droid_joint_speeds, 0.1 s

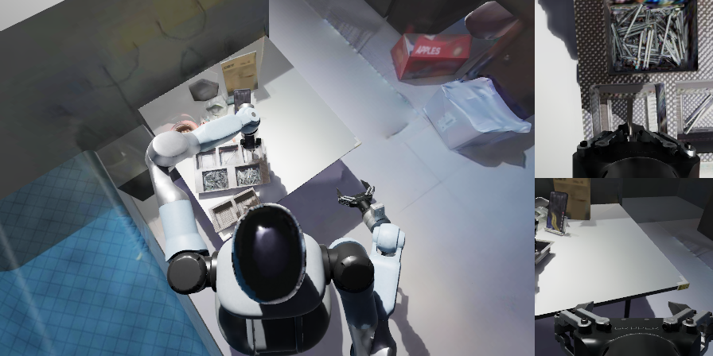R joints -110 77 73 136 17 -31 -38, 308 -337 150, 81 19 -56, 26 -97 4, 104. L joints 146 75 -89 -69 8 -32 55, 534 53 20, 0 0 -100, -1 100 0, 7. Camera -2 -2 1281, 30 -1 -95, -6 -100 -1

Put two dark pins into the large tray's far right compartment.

[0.00, 0.00, 0.00, 0.00, 0.00, 0.00, 0.00, 0.00, 0.12, -0.02, -0.16, 0.03, 0.13, 0.00, 0.11, 1.00]
